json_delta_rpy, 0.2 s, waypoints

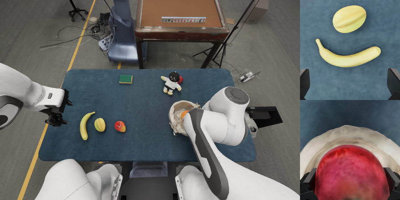R 290 -272 193, -2 -1 -100, -48 88 0, 66. L 307 389 294, 0 -1 -100, -100 -4 0, 83. Camera 133 -16 848, 41 2 -91, 1 -100 -1

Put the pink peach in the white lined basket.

{"right": {"position": {"x": -0.8, "y": 1.2, "z": -14.7}, "rotation": {"roll": -0.3, "pitch": -0.2, "yaw": -0.5}, "grip": 0.31}, "left": {"position": {"x": 0.5, "y": 0.6, "z": 0.4}, "rotation": {"roll": 0.2, "pitch": -0.1, "yaw": -0.1}, "grip": 0.98}}
